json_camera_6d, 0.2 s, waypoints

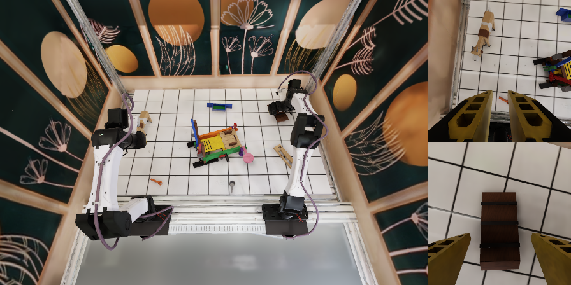R 380 -192 1152, -5 9 99, 97 -23 7, 92. L -319 -5 836, -3 3 100, 100 -8 3, 20. Camera 951, -1 -51 -86
{"right": {"position": [0.380, -0.192, 1.152], "rotation": [-0.235, -0.969, 0.078, 0.971, -0.230, 0.071], "gripper": 0.092}, "left": {"position": [-0.319, -0.005, 0.836], "rotation": [-0.084, -0.996, 0.032, 0.996, -0.083, 0.035], "gripper": 0.020}}

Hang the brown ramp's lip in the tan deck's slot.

{"right": {"position": [0.380, -0.193, 1.153], "rotation": [-0.229, -0.971, 0.073, 0.972, -0.225, 0.069], "gripper": 0.093}, "left": {"position": [-0.319, -0.005, 0.836], "rotation": [-0.083, -0.996, 0.031, 0.996, -0.082, 0.035], "gripper": 0.020}}
